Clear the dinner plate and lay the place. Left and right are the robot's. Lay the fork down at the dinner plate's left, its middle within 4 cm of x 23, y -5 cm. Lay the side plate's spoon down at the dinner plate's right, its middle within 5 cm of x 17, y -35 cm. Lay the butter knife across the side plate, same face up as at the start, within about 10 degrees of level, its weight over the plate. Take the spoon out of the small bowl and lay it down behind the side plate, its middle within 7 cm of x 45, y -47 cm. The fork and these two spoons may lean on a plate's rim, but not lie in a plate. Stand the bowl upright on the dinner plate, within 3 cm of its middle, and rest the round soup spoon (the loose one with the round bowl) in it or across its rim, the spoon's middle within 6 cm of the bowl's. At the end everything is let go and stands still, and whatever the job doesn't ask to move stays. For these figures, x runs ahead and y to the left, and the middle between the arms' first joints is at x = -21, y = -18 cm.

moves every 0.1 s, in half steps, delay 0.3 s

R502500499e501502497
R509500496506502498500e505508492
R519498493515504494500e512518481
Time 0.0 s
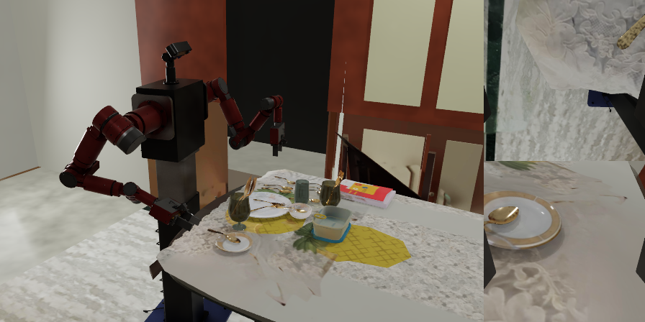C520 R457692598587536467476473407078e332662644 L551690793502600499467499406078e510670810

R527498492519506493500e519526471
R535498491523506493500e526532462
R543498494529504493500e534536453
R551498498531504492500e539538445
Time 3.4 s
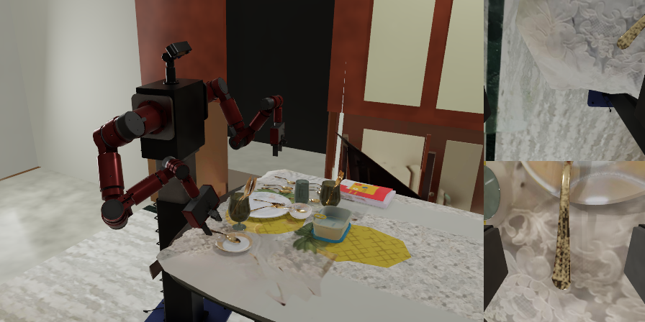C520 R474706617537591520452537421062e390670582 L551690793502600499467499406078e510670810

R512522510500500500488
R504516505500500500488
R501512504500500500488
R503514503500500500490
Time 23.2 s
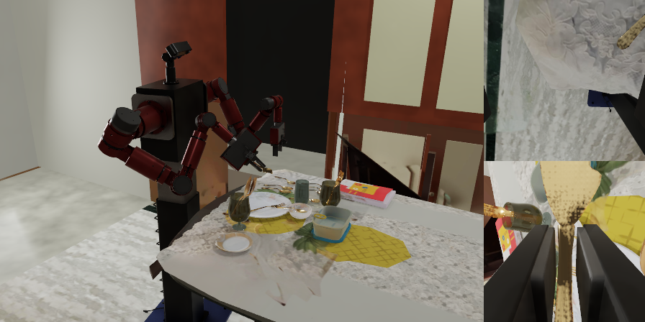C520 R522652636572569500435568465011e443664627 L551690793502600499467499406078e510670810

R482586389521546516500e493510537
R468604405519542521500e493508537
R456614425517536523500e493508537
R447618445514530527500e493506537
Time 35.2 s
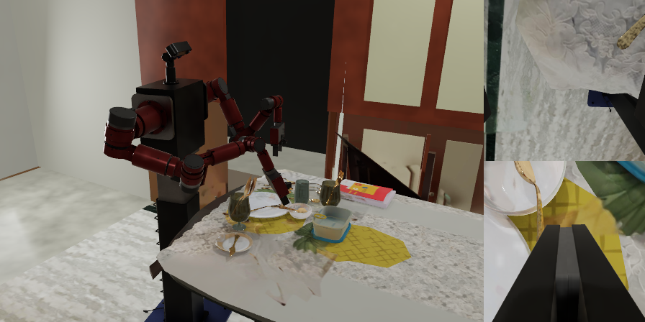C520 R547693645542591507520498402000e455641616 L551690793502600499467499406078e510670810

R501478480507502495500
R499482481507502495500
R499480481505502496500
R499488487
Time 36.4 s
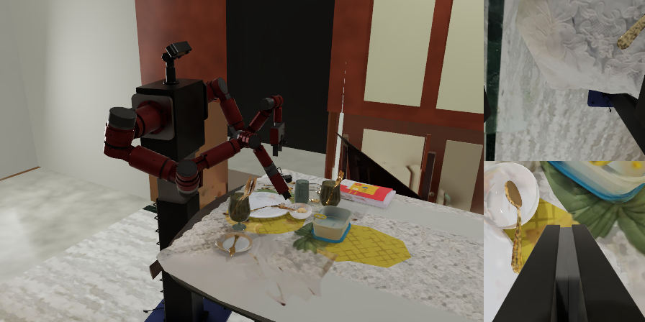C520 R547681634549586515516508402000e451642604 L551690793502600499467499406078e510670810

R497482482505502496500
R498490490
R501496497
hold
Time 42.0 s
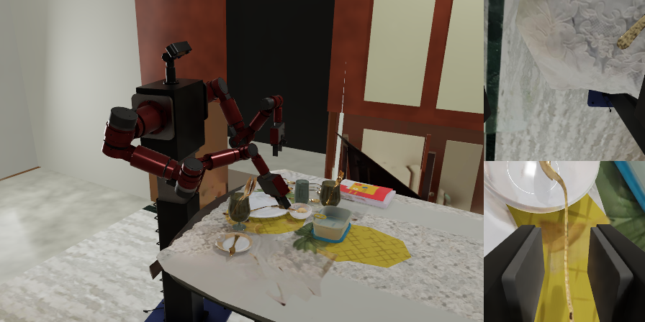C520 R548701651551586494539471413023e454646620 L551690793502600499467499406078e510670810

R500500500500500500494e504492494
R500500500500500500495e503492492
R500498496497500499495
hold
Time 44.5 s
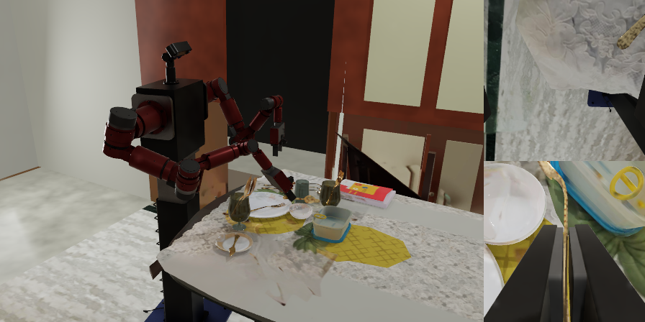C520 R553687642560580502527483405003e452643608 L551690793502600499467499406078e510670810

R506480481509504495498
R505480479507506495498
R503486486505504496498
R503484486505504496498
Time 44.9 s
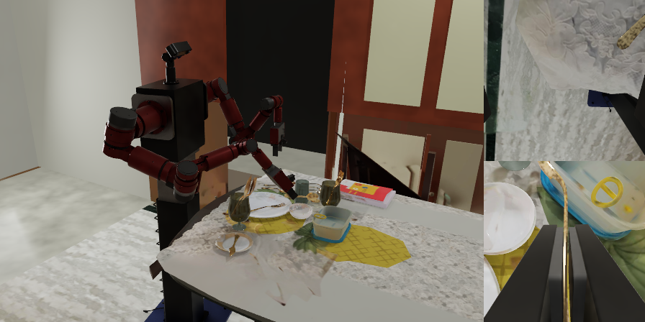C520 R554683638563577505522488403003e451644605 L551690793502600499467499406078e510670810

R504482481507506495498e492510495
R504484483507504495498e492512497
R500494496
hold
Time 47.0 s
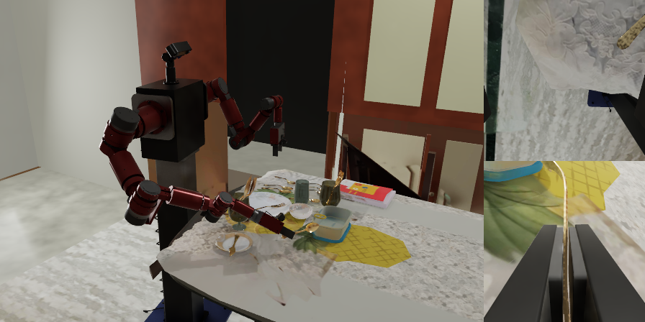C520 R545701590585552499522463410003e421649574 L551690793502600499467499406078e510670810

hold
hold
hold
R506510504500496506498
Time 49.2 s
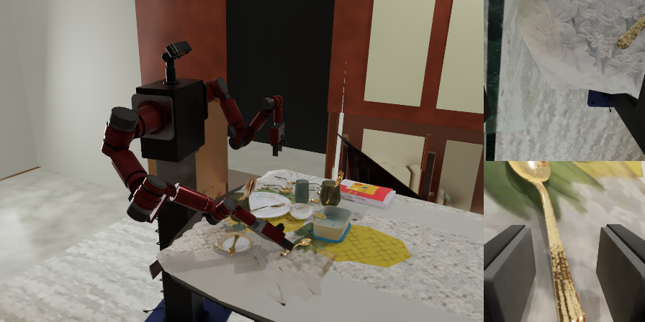C520 R544711591578562504532466412035e426644574 L551690793502600499467499406078e510670810

R504482505501502497500e494510502
R507480512505504496500e493518505
R507480519507506497500
R505482513506504498500
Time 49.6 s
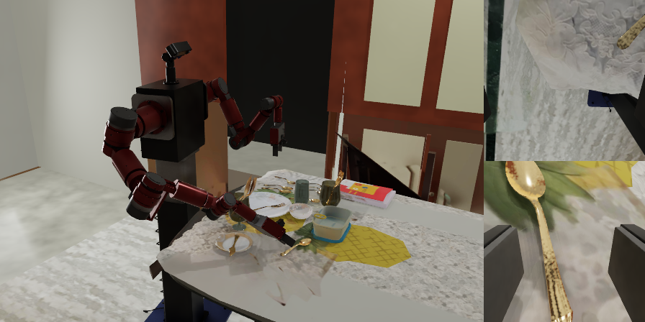C520 R544706591578562504531466411047e426641573 L551690793502600499467499406078e510670810

R505480513505504496500
R507478512507506495500
R506478515507506497500
R505476513507506497500e495520508
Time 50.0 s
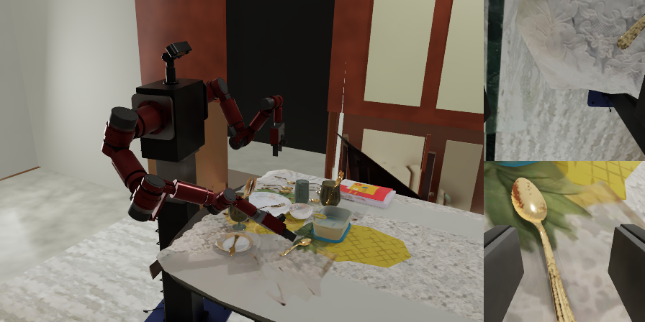C520 R546702593580560503527468409047e425644574 L551690793502600499467499406078e510670810

R506474515507504495500e493526511
R504482516507504495500
R504480511505506496500
R504476509507506497500
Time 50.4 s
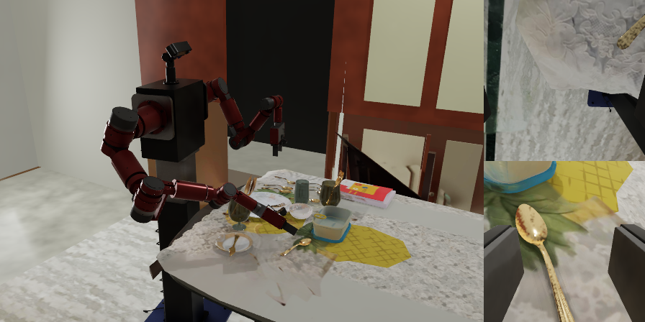C520 R547696596582558502522472406047e425646575 L551690793502600499467499406078e510670810

R505474513507504497500
R504474509507506495500e498518511
R504474511507506495500e497524514
R503480514507506497500
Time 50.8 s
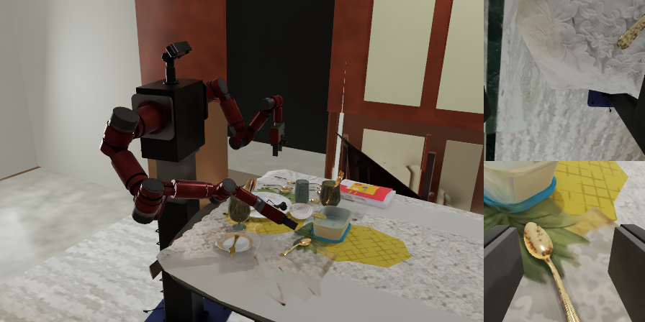C520 R548692598583555501517476404047e424649576 L551690793502600499467499406078e510670810

R504476509507504495500
R503474507507504495500
R500474506507506495500
R501472508507506495500
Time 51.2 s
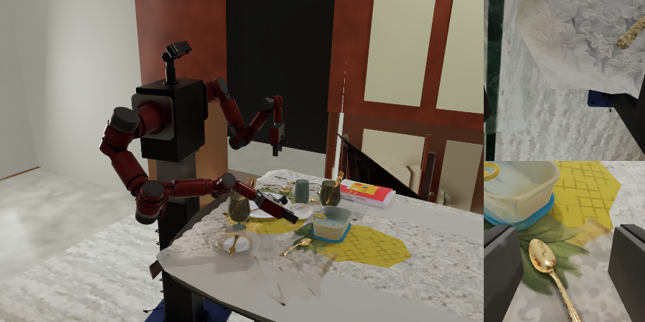C520 R549686600585553500512480403047e424651578 L551690793502600499467499406078e510670810

R503474507507506495500e501516515
R503476507505506496500e501518515
R499480509507504497500
R500474506507504495500
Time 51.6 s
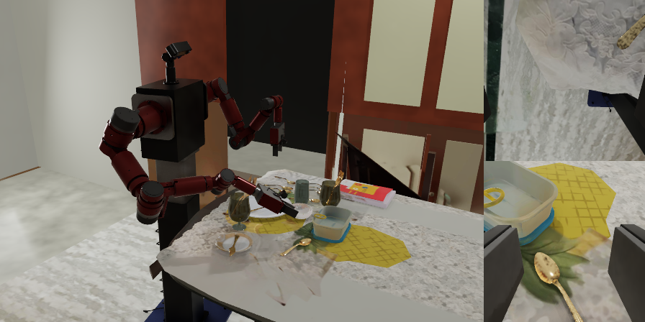C520 R549680601587549499507485401046e424652578 L551690793502600499467499406078e510670810

R501472504507506495500
R500474506507506495500
R500476504505506496500
R499476503507504495500
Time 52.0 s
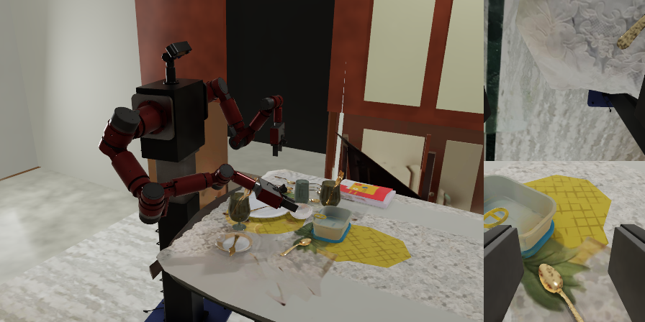C520 R549675602588547497503489401046e424654580 L551690793502600499467499406078e510670810

R499474503507504495500e501514513
R498478501505506496500e501516515
R500490506
hold
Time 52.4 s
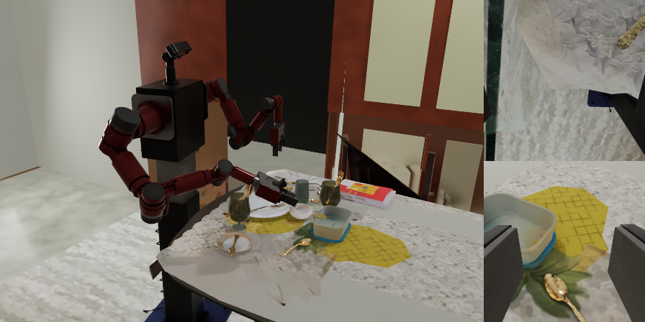C520 R549669602590544496498494400046e424655581 L551690793502600499467499406078e510670810

hold
hold
hold
R503504501501500502500e506500504
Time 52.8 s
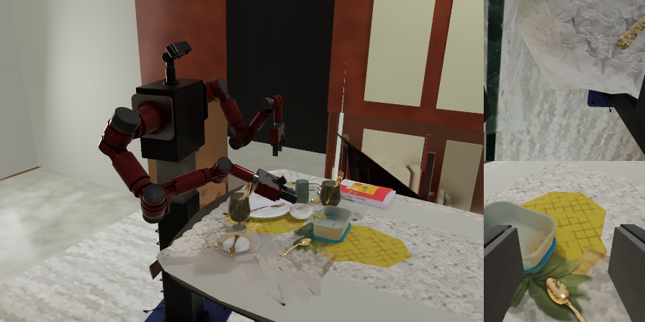C520 R549667603590543495496496400046e425657583 L551690793502600499467499406078e510670810

R514516508503502507500e520502518
R525532521502506516500e542502538
R528544541502506523500e559500559
R527554567505502530500e567498575
R520566593506498538500e571492593
R504570623506492543500e572486605
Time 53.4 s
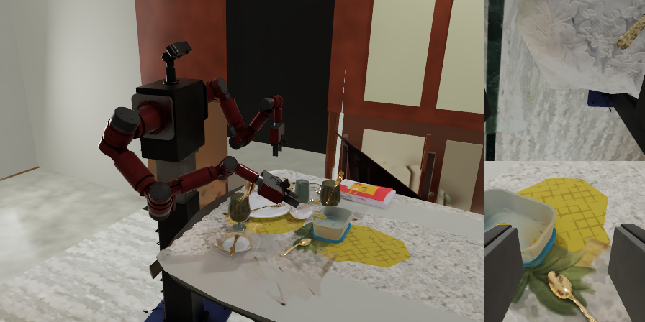C520 R552673605585551492493496400046e431657589 L551690793502600499467499406078e510670810

R481570648507486547500e564478613
R457564664506480551500e556472620
R437554672505474552500e543466620
R421542669503472548500e531464615
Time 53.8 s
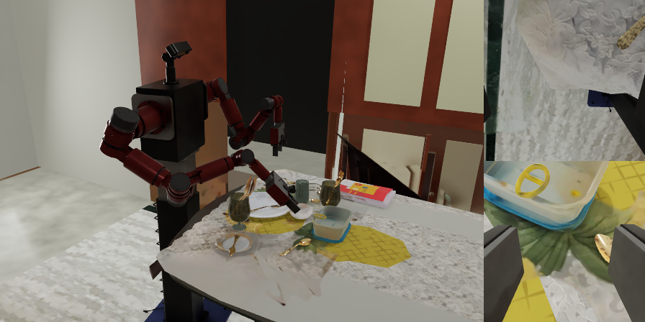C520 R553689625565576496496498400046e445655609 L551690793502600499467499406078e510670810

R411530649501472542500e517468601
R414518622501474536500e508472584
R430510591500478528500e505476564
R459504554499486515500e502484538
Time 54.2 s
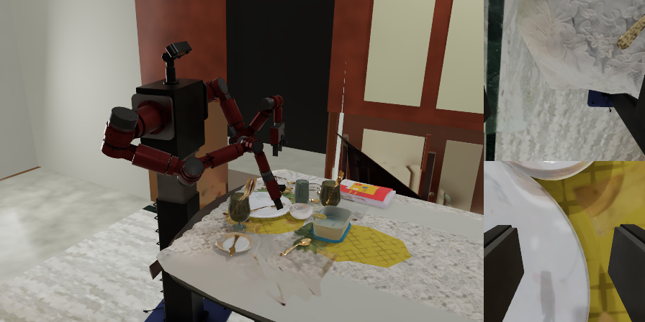C520 R538701659530595506514502401046e453648632 L551690793502600499467499406078e510670810

R486498520500496504500e501494513
R500498504
hold
hold
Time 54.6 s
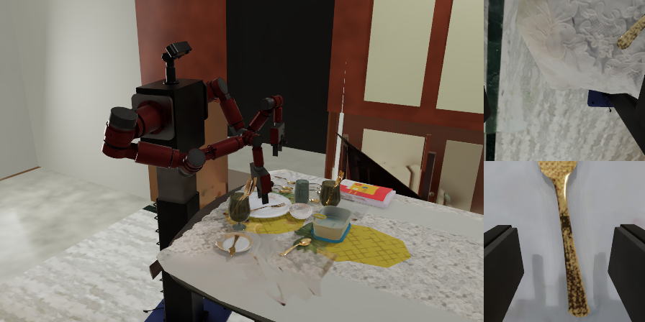C520 R525704675512599509526505404046e454644644 L551690793502600499467499406078e510670810

hold
R500510500501494491494
R501522497501490480494
R496532495500490478488
R496532495501488480488e470550449
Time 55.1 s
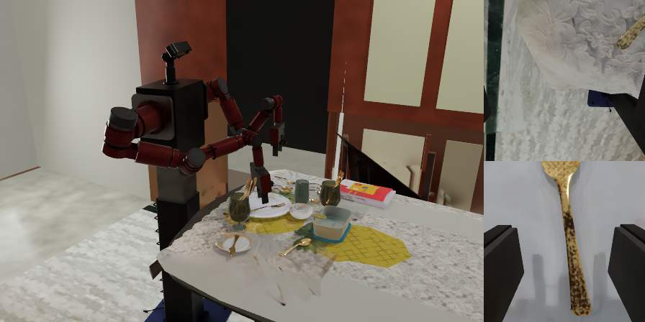C520 R525704675514599509527505404044e454646643 L551690793502600499467499406078e510670810

R499530498500494489493e489518459
R503532492
R504518499
R502512499
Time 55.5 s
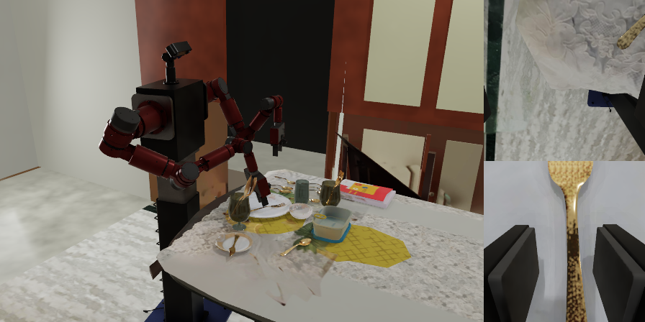C520 R526710675528595511535501406027e448656636 L551690793502600499467499406078e510670810

R503514501e509490490
R501510502501498502494e510488486
R504506494498500501494
R504502499500500500488
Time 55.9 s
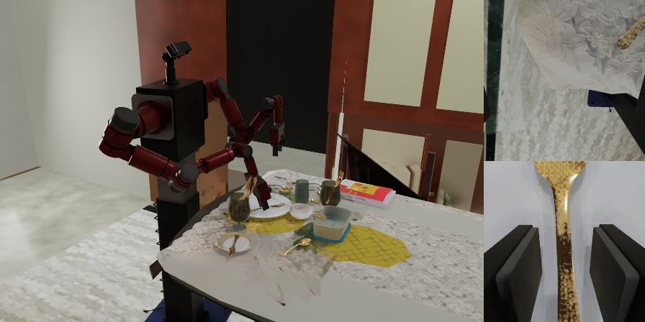C520 R526713676528595511535501406026e448656635 L551690793502600499467499406078e510670810

R500500500500500500489
R499500498500500500491
R500500500500500500494
R500500500500500500494
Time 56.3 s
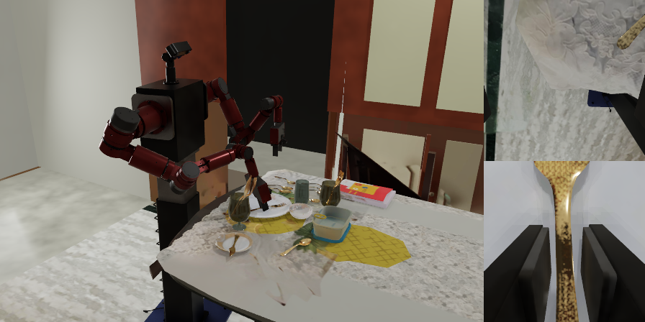C520 R527714676528595511536501407016e449655634 L551690793502600499467499406078e510670810

R500490500500500500504
R500480500
R505478507499504498500
R509478512499508498500e513480499
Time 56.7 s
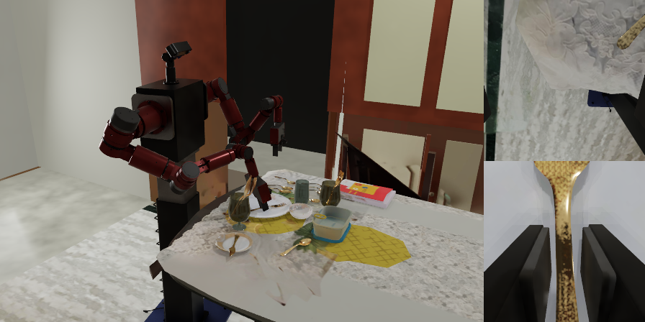C520 R527714676528595511536501407016e449655634 L551690793502600499467499406078e510670810

R508476516501508497500e514478503
R508484503
R505488509499506498500
R507480512499510498500
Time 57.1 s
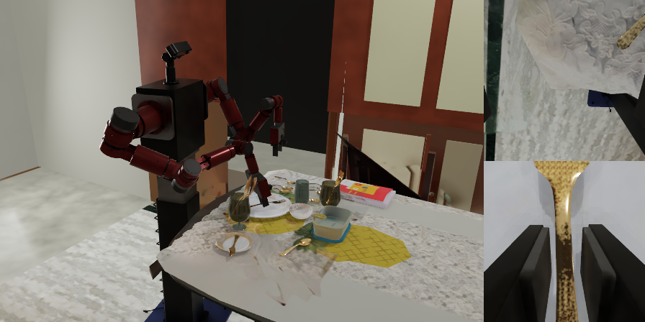C520 R528709677529595510532501405016e451652634 L551690793502600499467499406078e510670810

R507482512
R504492505
hold
hold
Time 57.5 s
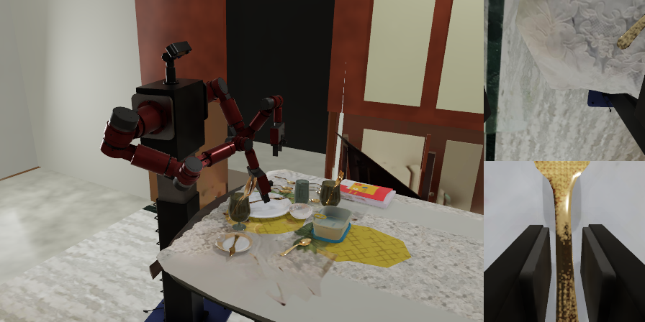C520 R529706679531595508527500404016e452650636 L551690793502600499467499406078e510670810

hold
R501500502e501500502
R502500510502504499500e501498504
R504496522506510498500e502494506
R506494532507514497500e504490509
R507494540509516496500e504488511
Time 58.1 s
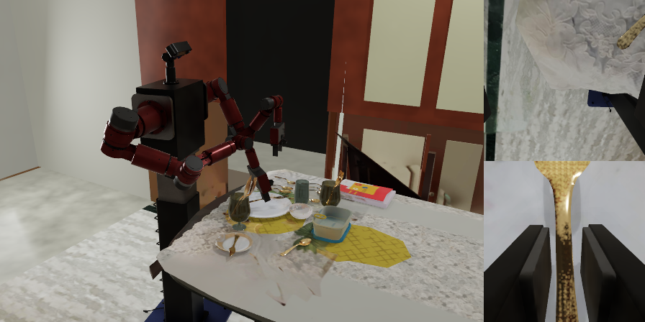C520 R529705680531595509526500403016e452649637 L551690793502600499467499406078e510670810

R505494547511518496500e505488513
R505496552513520495500e505486513
R504496556515522494500e506484517
R504496556516524496500e505482519
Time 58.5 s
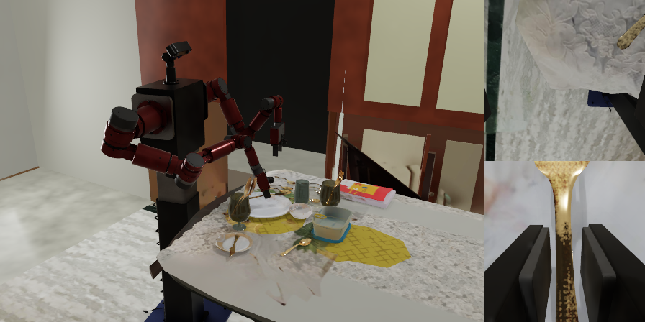C520 R531704688534593511515507401016e453647639 L551690793502600499467499406078e510670810

R502498557516526498500e506480521
R500498556516526498500e504480522
R499498554518526497500e503484520
R498500550519526499500e503484520
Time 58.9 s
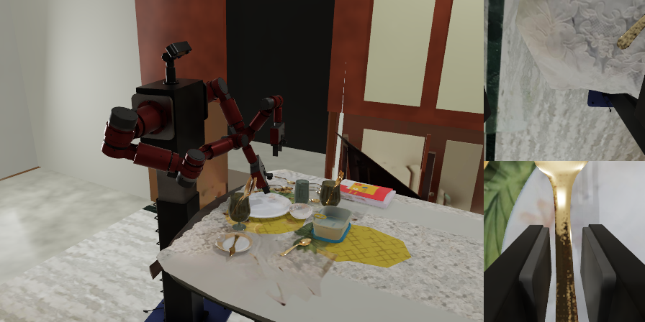C520 R531704700540590516496519402016e454644642 L551690793502600499467499406078e510670810

R496504546518524502500e503482520
R498504541517522500500e501484521
R499502537515522501500e500488517
R497504531514520503500e500488517
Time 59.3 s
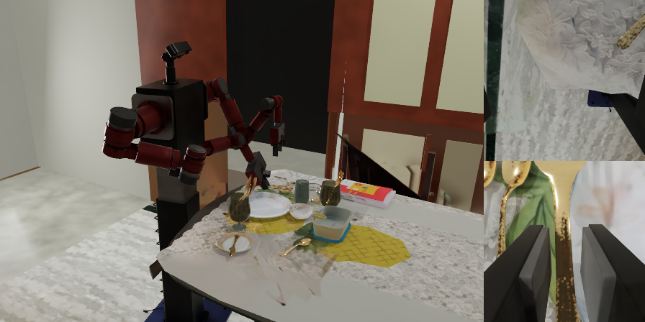C520 R531704712544587521476534409016e455640647 L551690793502600499467499406078e510670810

R497504527513516501500e501490513
R499502520511512500500e501492508
R499502513506508500500e501494508
R498502507503506501500e498496507
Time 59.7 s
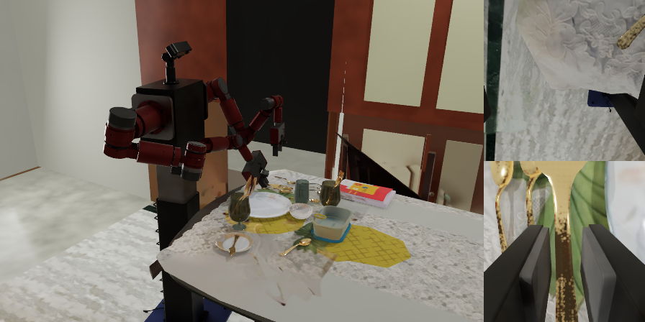C520 R531705720546585524461544419016e455637651 L551690793502600499467499406078e510670810

Re500498504
hold
hold
hold
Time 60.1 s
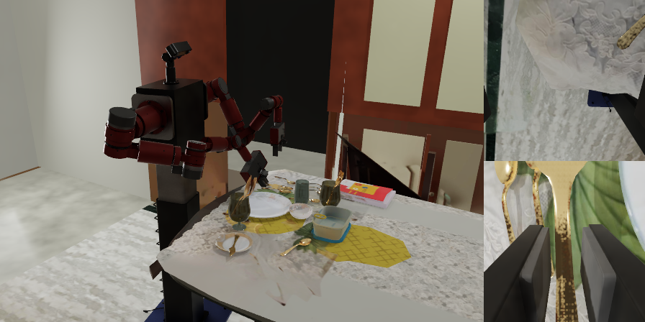C520 R530705723547584525456547424016e455636652 L551690793502600499467499406078e510670810

hold
R504510500
R507522502501502497500
R505528502
R504526500501502497500e477534519
R503520501e479534517
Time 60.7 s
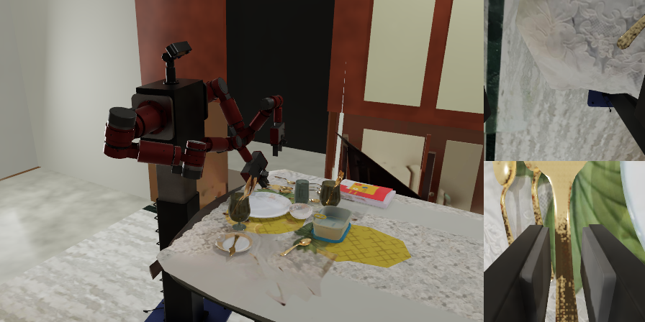C520 R531706723548584525456548424016e455637653 L551690793502600499467499406078e510670810

R493522505
R499514503
R498508501
R498504501500500500514
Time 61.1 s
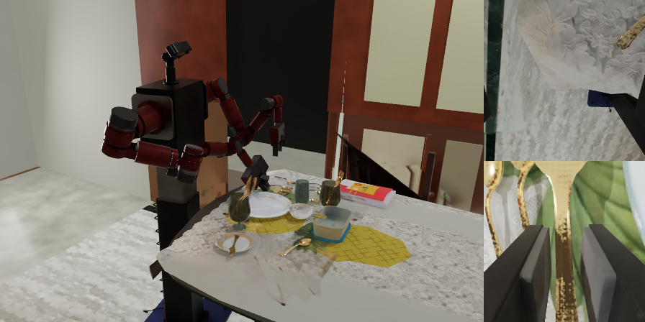C520 R532711723550583525456549425016e451642656 L551690793502600499467499406078e510670810

R500502500500500500507
hold
hold
hold
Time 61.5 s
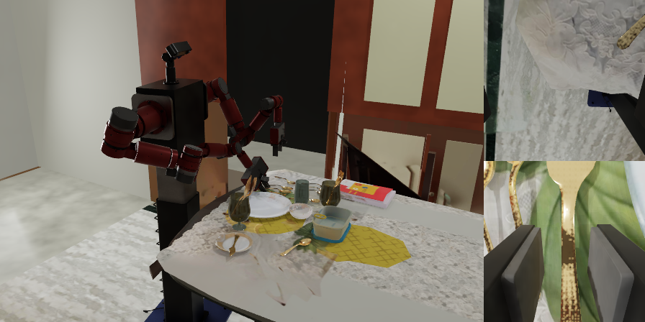C520 R532713723550583525456549425024e451643657 L551690793502600499467499406078e510670810

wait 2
R500488500
R500476500
R502480499
R499480496501498502500e500504494
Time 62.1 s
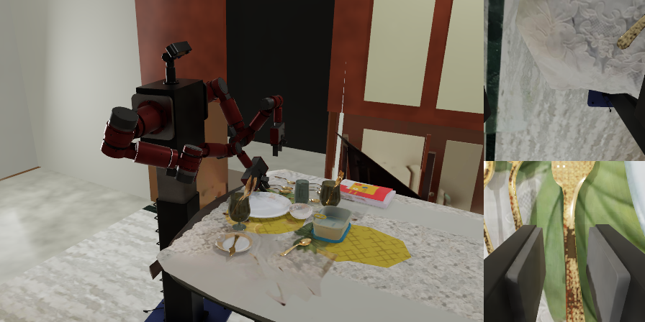C520 R532712723550583525456549425022e451643657 L551690793502600499467499406078e510670810

R495476493500494504500e501506487
R493478498501494504500
R498474494503496501524
R500474489502496499524
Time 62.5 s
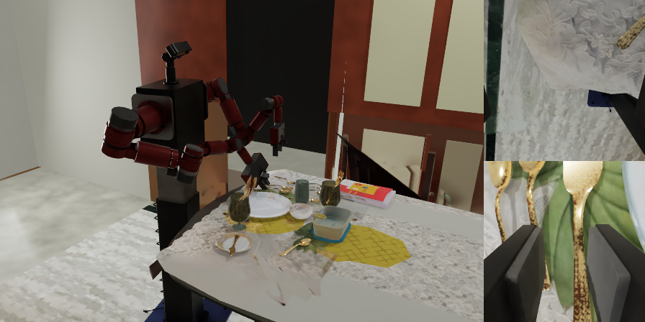C520 R532707722548584526457548424022e452642654 L551690793502600499467499406078e510670810

R503480490500498500509
R502492495e495506504
Re492510507
R498502505
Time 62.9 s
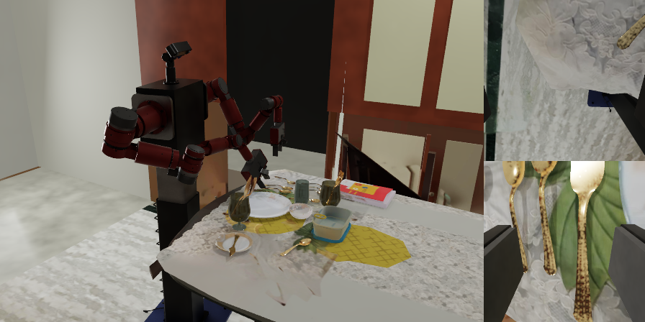C520 R531703721546584528459549423047e453642650 L551690793502600499467499406078e510670810

hold
hold
hold
hold
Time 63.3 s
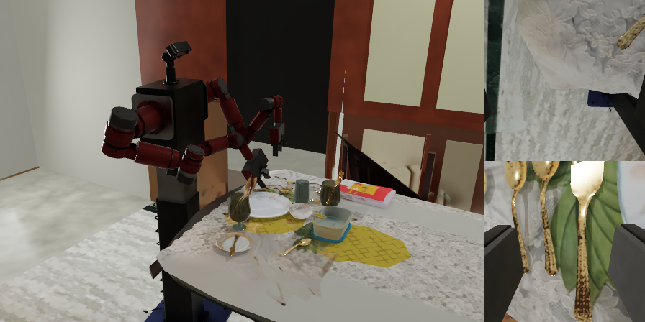C520 R531702721546584528459548423047e453643650 L551690793502600499467499406078e510670810

R519502461492500497500e504502481
R565508362474500488500e513504439
R603508253458502484500e519504397
R607498194449504483500e514502373
R581484211453504488500e504498381
R543484304468504495500e498496422
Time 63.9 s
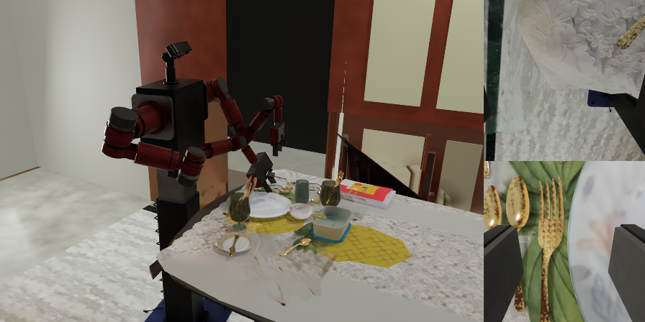C520 R540703701551584517462539416047e454643643 L551690793502600499467499406078e510670810

R514492420489504498500e499498468
R503498484
hold
hold
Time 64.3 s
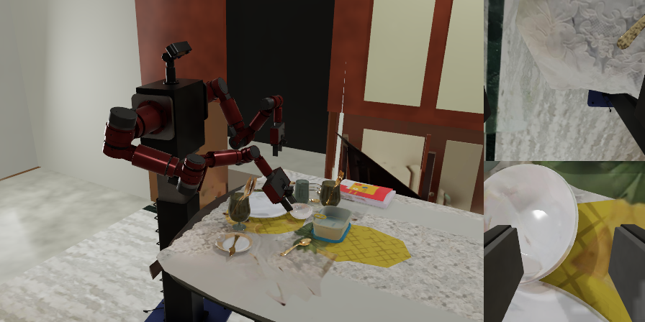C520 R554701652557582492463517409047e456643623 L551690793502600499467499406078e510670810

hold
R506510498501500497494
R513520495500502496494
R512524493500502496488
R510518498500500496488e491522521
R509518496499502498493e492518531
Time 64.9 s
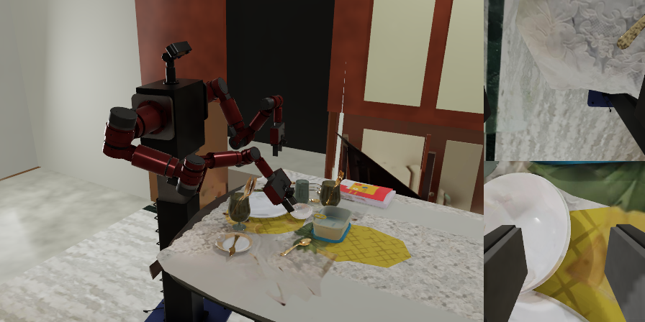C520 R556702651559581492463517409042e455644623 L551690793502600499467499406078e510670810

R512524504
R513518501
R511516500
R513516499
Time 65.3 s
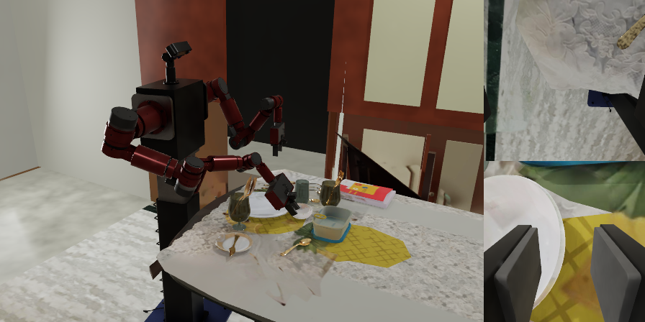C520 R558706650561579491462518409027e454646628 L551690793502600499467499406078e510670810

R509510501498498501494
R504504500498498501494
R502502499500500500488
R501500502500500500489
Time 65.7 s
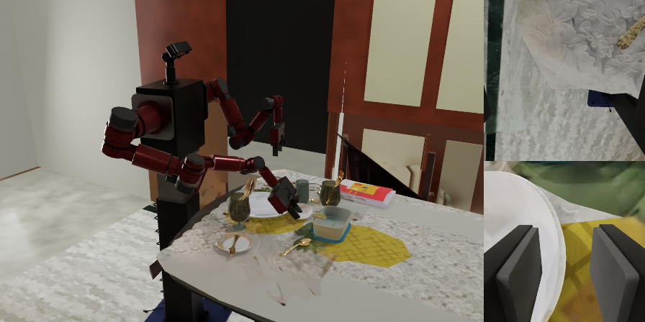C520 R561710649560579491462518409024e454646634 L551690793502600499467499406078e510670810

R501500502500500500493
R500500500500500500494
R500500500500500500495
R500500500500500500495
